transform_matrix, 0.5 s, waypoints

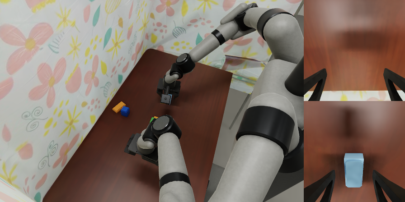R 371 -188 40, 0 0 -100, 98 22 0, 59. L 302 189 170, -1 1 -100, -100 -2 1, 89. Camera 155 460 930, 25 -53 -81, -91 -43 0
right matrix: -0.221 0.975 -0.004 0.371 0.975 0.221 0.004 -0.188 0.005 -0.003 -1.000 0.040; gripper: 0.059
left matrix: 0.023 -1.000 -0.011 0.302 -1.000 -0.023 0.012 0.189 -0.012 0.011 -1.000 0.170; gripper: 0.089

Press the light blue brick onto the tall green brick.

right matrix: -0.216 0.976 -0.006 0.370 0.976 0.216 0.001 -0.186 0.002 -0.006 -1.000 0.019; gripper: 0.047
